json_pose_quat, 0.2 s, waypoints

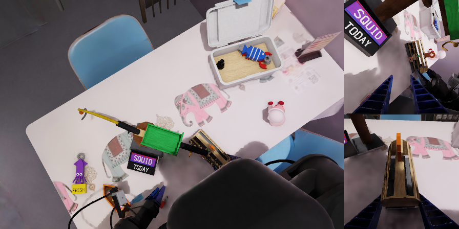R 121 -176 32, 85 14 -50, 16 -99 0, 64. L 167 62 104, 35 -79 -51, -16 -59 79, 35. Camera 174 7 1014, 20 -13 -97, -55 -83 0
{"right": {"position": [0.121, -0.176, 0.032], "rotation": [0.043, -0.863, -0.070, -0.498], "gripper": 0.064}, "left": {"position": [0.167, 0.062, 0.104], "rotation": [0.455, 0.869, 0.010, 0.196], "gripper": 0.035}}

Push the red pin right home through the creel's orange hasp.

{"right": {"position": [0.120, -0.178, 0.032], "rotation": [0.043, -0.865, -0.072, -0.495], "gripper": 0.050}, "left": {"position": [0.175, 0.086, 0.100], "rotation": [0.447, 0.874, 0.142, 0.124]}}
